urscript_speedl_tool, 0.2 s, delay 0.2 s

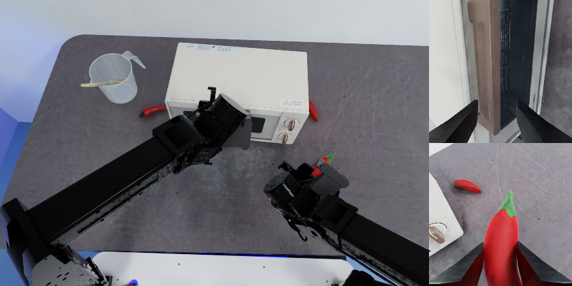R 243 639 228, 44 54 72, 76 20 -62, 30. L -12 574 339, 8 72 69, -10 69 -71, 37. Camera 774, -1 90 43, 100 1 0

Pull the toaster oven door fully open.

speedl(in_tool([0.000, 0.000, 0.000, 0.00, 0.00, 0.00]), a=5) # right
rq_move(187) # right
speedl(in_tool([-0.001, -0.004, 0.027, 0.00, 0.00, 0.00]), a=5) # left
rq_move(149) # left
